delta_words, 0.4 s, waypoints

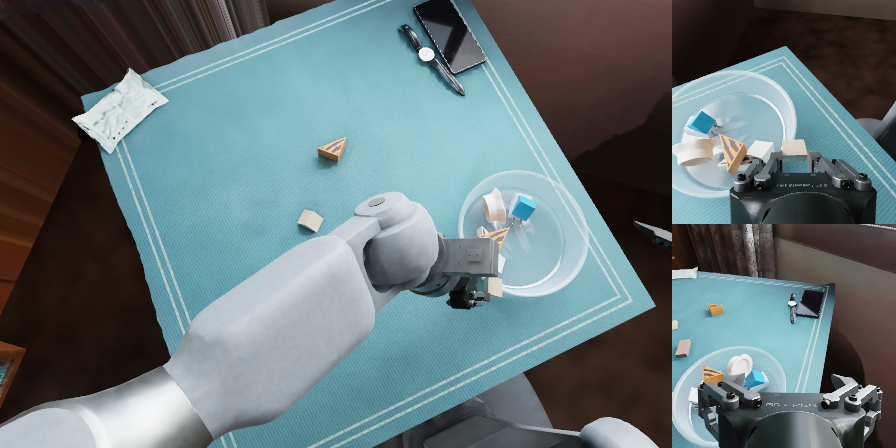R 456 580 173, -54 58 61, 77 4 64, 102. L 245 679 60, 63 77 -7, -11 -1 -99, 28. Camera 764, 0 97 23, 100 -1 0

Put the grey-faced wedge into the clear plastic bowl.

L right 102 down 25 away 46 tipright 1 close 11
